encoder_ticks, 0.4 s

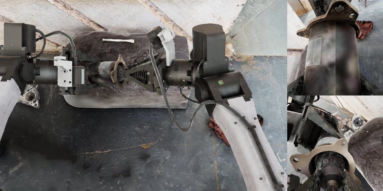R joints 13 81 70 -29 -60 3, 309 -9 290, 18 93 -32, 72 -35 -60, 26. L joints -1 88 73 -49 69 87, 318 68 259, 13 -94 -32, -92 1 -40, 53. Camera 29 -18 871, 36 -3 -93, 0 -100 3
2193,2968,2840,1715,1361,2079,26,2040,3050,2881,1491,2832,3042,53

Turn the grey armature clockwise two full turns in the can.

2194,2975,2849,1686,1354,2831,15,2040,3051,2882,1489,2829,3045,12
